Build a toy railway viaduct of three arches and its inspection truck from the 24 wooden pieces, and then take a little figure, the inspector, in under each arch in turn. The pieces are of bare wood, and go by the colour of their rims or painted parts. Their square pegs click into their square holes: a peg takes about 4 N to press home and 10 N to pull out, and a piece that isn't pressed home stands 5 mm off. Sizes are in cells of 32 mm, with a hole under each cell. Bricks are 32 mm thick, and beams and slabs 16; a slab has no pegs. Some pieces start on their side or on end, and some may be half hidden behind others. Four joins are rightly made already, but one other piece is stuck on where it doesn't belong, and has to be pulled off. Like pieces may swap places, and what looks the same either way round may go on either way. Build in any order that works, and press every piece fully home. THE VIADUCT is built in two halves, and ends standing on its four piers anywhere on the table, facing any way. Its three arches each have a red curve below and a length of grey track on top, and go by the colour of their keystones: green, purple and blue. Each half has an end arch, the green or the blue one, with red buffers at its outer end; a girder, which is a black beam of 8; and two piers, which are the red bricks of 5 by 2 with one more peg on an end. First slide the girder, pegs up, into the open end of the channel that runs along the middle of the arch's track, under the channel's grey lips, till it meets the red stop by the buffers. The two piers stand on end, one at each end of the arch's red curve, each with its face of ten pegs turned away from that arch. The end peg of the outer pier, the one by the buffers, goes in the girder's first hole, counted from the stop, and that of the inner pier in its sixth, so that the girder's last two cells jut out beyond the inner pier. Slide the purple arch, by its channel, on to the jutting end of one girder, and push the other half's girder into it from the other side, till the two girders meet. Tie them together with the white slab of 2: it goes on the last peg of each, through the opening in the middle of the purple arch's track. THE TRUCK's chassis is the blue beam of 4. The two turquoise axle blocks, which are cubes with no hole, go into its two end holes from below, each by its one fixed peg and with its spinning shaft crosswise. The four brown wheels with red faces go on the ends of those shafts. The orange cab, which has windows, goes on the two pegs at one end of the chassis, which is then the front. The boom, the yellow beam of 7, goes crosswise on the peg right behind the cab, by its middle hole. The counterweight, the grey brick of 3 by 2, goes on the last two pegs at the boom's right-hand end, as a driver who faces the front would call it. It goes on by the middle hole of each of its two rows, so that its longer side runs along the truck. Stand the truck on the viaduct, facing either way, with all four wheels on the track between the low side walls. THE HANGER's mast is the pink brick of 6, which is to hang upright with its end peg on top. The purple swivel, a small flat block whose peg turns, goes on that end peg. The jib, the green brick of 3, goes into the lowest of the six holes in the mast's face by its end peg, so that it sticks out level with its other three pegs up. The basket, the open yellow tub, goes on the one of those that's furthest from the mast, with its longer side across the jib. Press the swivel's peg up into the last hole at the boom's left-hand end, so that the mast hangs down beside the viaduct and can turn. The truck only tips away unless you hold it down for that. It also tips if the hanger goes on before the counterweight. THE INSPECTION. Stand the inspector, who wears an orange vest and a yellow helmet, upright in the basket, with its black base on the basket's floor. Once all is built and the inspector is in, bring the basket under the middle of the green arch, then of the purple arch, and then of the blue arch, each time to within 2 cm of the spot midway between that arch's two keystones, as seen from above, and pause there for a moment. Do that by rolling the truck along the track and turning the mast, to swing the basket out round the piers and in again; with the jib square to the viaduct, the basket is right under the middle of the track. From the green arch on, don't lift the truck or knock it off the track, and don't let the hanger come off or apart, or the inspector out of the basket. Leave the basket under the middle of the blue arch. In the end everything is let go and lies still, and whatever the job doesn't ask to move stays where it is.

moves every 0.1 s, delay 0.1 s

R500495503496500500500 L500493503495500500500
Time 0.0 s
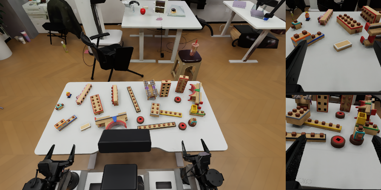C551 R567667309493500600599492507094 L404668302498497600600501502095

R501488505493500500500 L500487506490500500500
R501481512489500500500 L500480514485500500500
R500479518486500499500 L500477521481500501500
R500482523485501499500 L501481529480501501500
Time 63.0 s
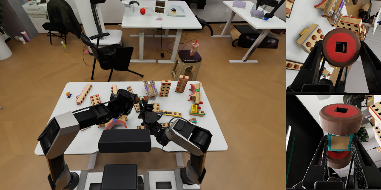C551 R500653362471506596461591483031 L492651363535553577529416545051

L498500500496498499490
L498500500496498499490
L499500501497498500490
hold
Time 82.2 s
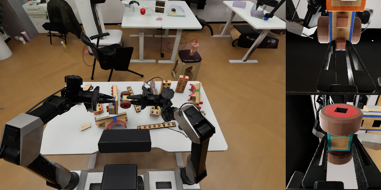C551 R483628344401486492486599499031 L468627344596526507492502600013

L500496498
L500496498
L500496499
L500498499
hold
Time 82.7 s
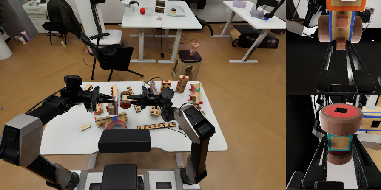C551 R483628344401486492486599499031 L468627344596526507492502600013

hold
hold
hold
L502500501
L504500501
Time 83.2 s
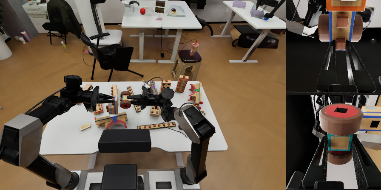C551 R483628344401486492486599499031 L468626344596526508492501600013

L506500501501500500490
L506500501
L506501501
L506502501
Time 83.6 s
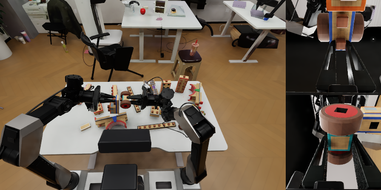C551 R483628344401486492486599499031 L470625344596525508491500600013

L505502501
L504503501
L503503500
L502503500
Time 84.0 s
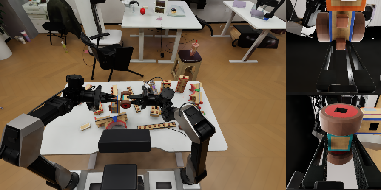C551 R483628345401486492486599499031 L471625344596525509491499600013

L502502500
L502502500
L502503500
L502503499
L501501499
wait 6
L499503501
L497505502
L497505502
L498504501
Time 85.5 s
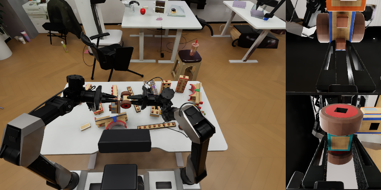C551 R483628344401486492487599498031 L471626344596525508492499600013

L500501499
R502499502 L498499502
R503499503 L497498505
R503499503 L498499503
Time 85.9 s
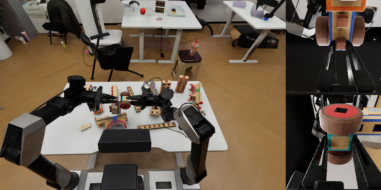C551 R482628344401486492486599498031 L472627344596525507493500600013

R502499502 L499500501
R501499502
L498499501
L497499501
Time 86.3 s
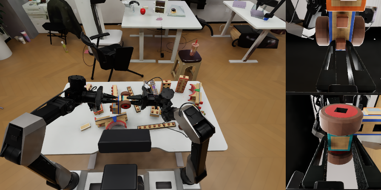C551 R483628344401486492487599498031 L472627344596525507493499600013

L497499501
L497499501
L497499501
L498499501
L498499501
hold
R499500499500499500490 L501500500
R498500497 L504500499
R497501497 L506500498500501500490
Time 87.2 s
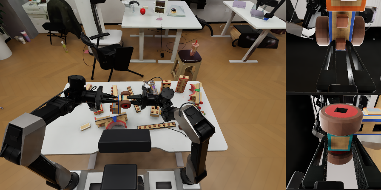C551 R483628344401486492486599498031 L472627344596525508492500600013

R496501496501498499490 L507500497
R495501495 L509500497500502501490
R495501494 L510500496
R498501497 L505499498
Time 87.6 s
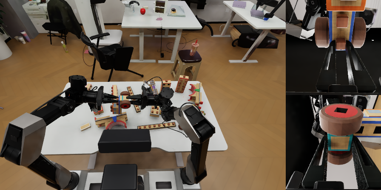C551 R482628344401487491487599499031 L473627344596526509491500600013

R500503499499499500490 L502500499501501500490
R502503501499500500490 L499499501
R502503501
R501502500
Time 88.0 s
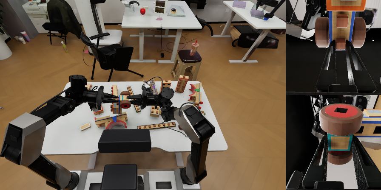C551 R482627344401486491486599500031 L473626344596527508491500600013

R501503500
R500503500
R500503500
R501503500
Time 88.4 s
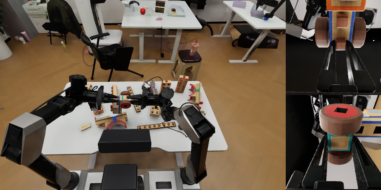C551 R482627344401486491486599500031 L473626344596527508492500600013

R501502500
R500501500
L500499500500499500522
L500499500500499500522
L500501500500499500516
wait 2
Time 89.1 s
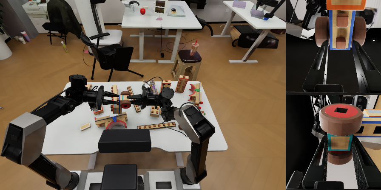C551 R483628345401486491486599499031 L473626344596527508492500600034

hold
hold
R503492498501500501490 L492499500
R506484496503500502490 L484497500501501500500
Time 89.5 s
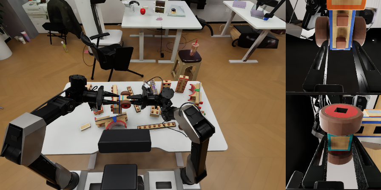C551 R483628344401486491487599499031 L473626344596527508491500600034

R508478495504500503490 L477500499502500499520
R508477496504500503490 L476504498503499498520
R507480496504500503490 L478507496503500498510
R506483497504500503490 L482506497502500498500
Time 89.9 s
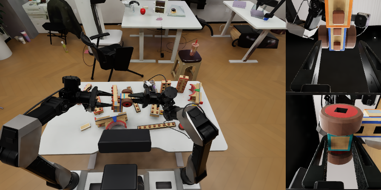C551 R485622343402484491484599502031 L465627343597525508492496600053

R505487498503500502490 L486504499
R504488498503500502490 L491504498501499499500
R504488498502500502490 L495505498501500499500
R504488498502500502490 L496505497501500498500
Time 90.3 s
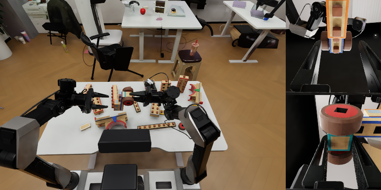C551 R487618342402482489482598504031 L461629342597523509492494599053

R504489498503500502490 L496505498501500499500
R504489498503500502490 L496504498502500499500
R503489498 L497504498
R503491498 L498503498
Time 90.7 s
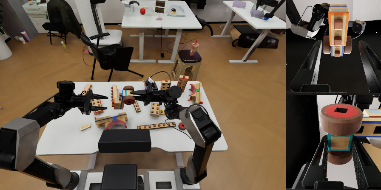C551 R488615342403481489480598506031 L459631341597521510492492599053

R502494498 L499501499
R501497499
R500498500
R501498500
R501498500
R500498500
R500498500
hold
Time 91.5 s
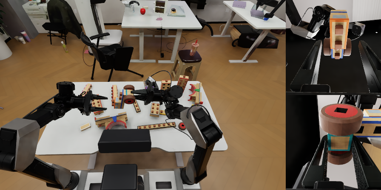C551 R488613341403480489479598506031 L459631341597521510492492599053

hold
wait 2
L505502500
L511504500500499499500
L518507499
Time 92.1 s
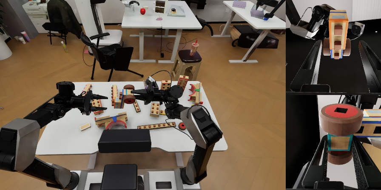C551 R488613341403480489479598507031 L460631342597520511491492599053

L519508498
L516507499
L513506500
L512505500
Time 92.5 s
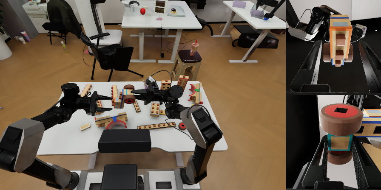C551 R488613341403480489479598507031 L466632342597520511490491599053

L511504500
L510504500
L507504500
L507504500
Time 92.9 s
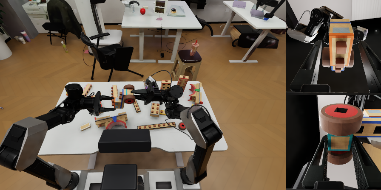C551 R488613341403480489479598507031 L469633342597520511491491599053

L508503500
L508503500
L505503500500500500460
L502503500500500500460
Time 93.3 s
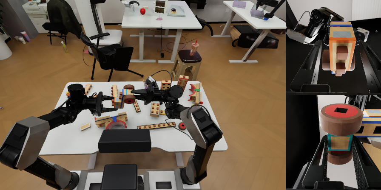C551 R488613341403480489479598507031 L471634342597519511491491599046

L501503500499500500462
L501503500499500500470
L501503500499500500470
L501502500499500501470
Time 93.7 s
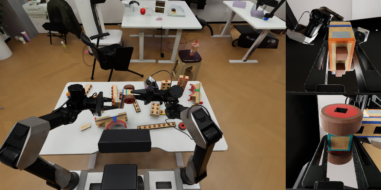C551 R488613341403480489479598507031 L472634342598519511490490599031

L501502500
L501502500
hold
hold
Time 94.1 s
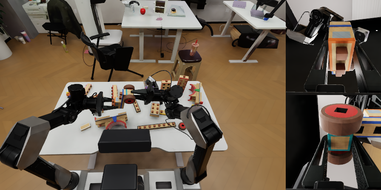C551 R488613342403480489479598507031 L472634342597519511490490599031

R500500500501500500522
R500500500501500500522
R500500500500500500517
L499497499
L499497500
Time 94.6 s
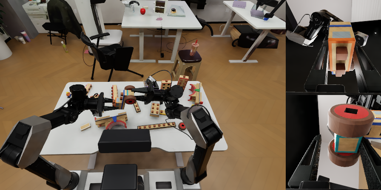C551 R488613342403480489479597507051 L472636342597521511491493599031

L499497500
L499497500
R508503503500501500500 L499497500
R516504506 L500498500
R518506521499508500500
R515507533499513500500
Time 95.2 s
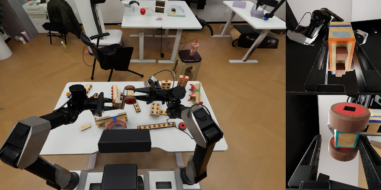C551 R492613343403479491478597509051 L472635342597520511491492599031

R511508531498512499500
R510509532499512498500
R511510535499514497500
R511509531498512497500
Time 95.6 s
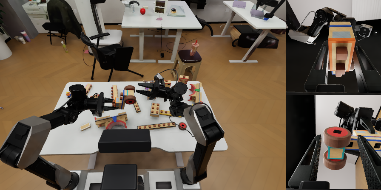C551 R496616356402481508482598512051 L472635342597520511491492599031

R512511529498512496500
R514513532499514495500
R513512527499512496500
R514513526499511495500
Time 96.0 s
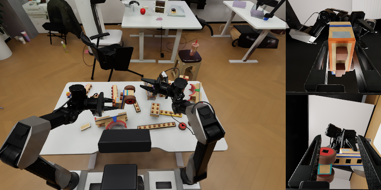C551 R500620368404486526490599513051 L472635342597520511491492599031

R517517528499512493500
R516514525498511494500
R517516523498511494500
R519518523499511492500
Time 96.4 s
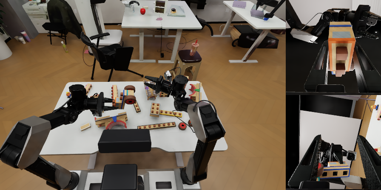C551 R506626378409494541500599514051 L472635342597520511491492599031

R517517520498509493500
R519518519498509492500
R522521519498511490500
R519517516497509492500
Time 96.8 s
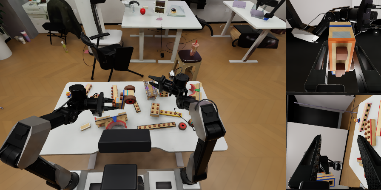C551 R512633386416505553514598513051 L472635342597520511491492599031

R520518513497508491500
R524521514497509488500
R521518511497507491500
R521518509497506491500
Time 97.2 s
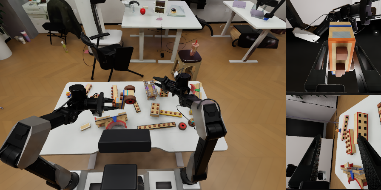C551 R520640391424518563529595507051 L472635342597520511491492599031

R525523509496508488500
R521519507496506490500
R521519504496505490500
R526522503495506487500
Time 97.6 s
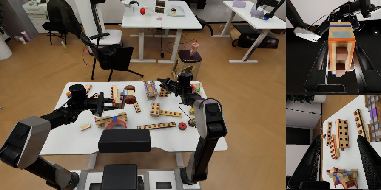C551 R528647394433531568544590501051 L472635342597520511491492599031

R522518502496505490500
R522517500495503490500
R526522498494503487500
R523517499495504490500
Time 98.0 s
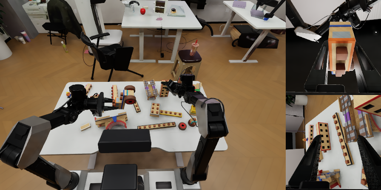C551 R538655395444545569558581494051 L472635342597520511491492599031

R522517496494503490500
R526520492493502487500
R521516494494502491500
R521516492493501490500
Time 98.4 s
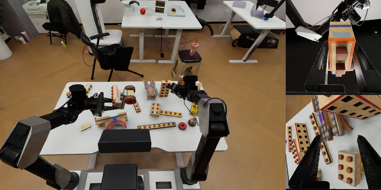C551 R547662393455559567570570486051 L472635342597520511491492599031

R526519488492500487500
R521514491493501491500
R520513488493500491500
R524515483491498488500
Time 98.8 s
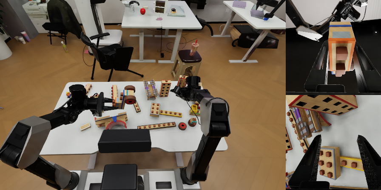C551 R555668389465571562580557481051 L472635342597520511491492599031

R519512486492499492500
R519510486492499492500
R523513480490497489500
R518510485492498492500
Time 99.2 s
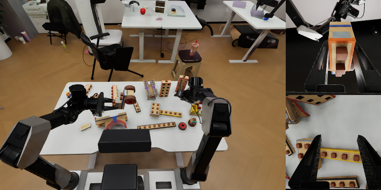C551 R563673382474581552589541479051 L472635342597520511491492599031

R518508483491497493500
R521510476489495490500
R517507482492498493500
R515505481491497494500
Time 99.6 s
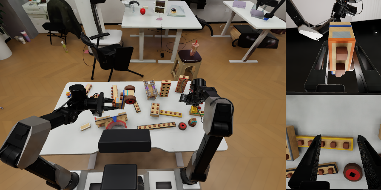C551 R571677375483590540594527479051 L472635342597520511491492599031

R519505474488494492500
R515504481491496495500
R514503480491496495500
R516503474488494493500
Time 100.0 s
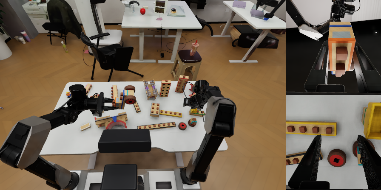C551 R577678366490596528597515484051 L472635342597520511491492599031

R513502479491496496500
R510501483492496497500
R510500482491495497500
R509500483492496497500
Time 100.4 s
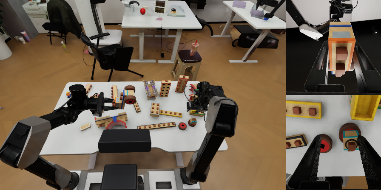C551 R582678358495599515599506490051 L472635342597520511491492599031

R509500486494497498500
R505500491496498499500
R504502493497499499500
R503504493497498499500
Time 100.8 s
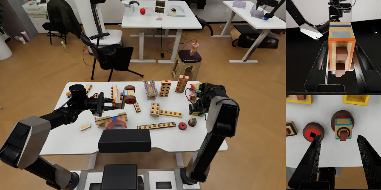C551 R585678353498600508600503494051 L472635342597520511491492599031

R504505492496498499500
R504505492496498500500
R503505493496498500500
R503506492496499499500
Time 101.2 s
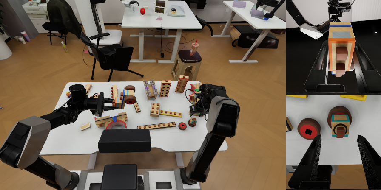C551 R587679351499600504600501497051 L472635342597520511491492599031

R502505494497499500500
R501503496
R501501498
hold
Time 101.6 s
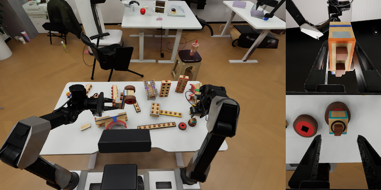C551 R587680350500600502600500498051 L472635342597520511491492599031

hold
R500507499
R499513499499499500500
R499519498
R498521498
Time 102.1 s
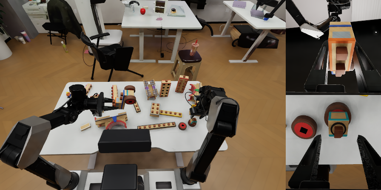C551 R587683349500600501600501499051 L472635342597520511491492599031

R498517497
R499514498
R500512499
R500511499
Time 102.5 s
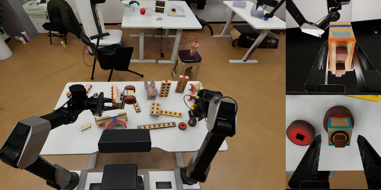C551 R587689349499600501600501499051 L472635342597520511491492599031

R500509499
R500507500
R500508500
R500509500
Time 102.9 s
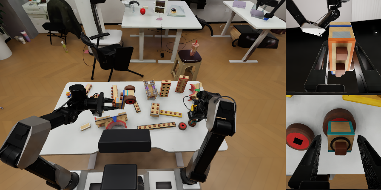C551 R587692349499600501600501499051 L472635342597520511491492599031

R500508499
R500504499499500500460
R500501500500500500460
R500501500500500500463
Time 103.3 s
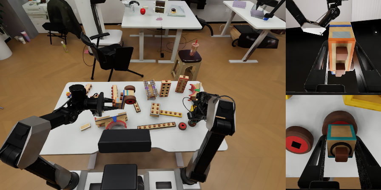C551 R587695349499600501600501499034 L472635342597520511491492599031

R500501500500500500470
R500500500500500500470
R500500500500500500470
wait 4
R500492500
R500483500
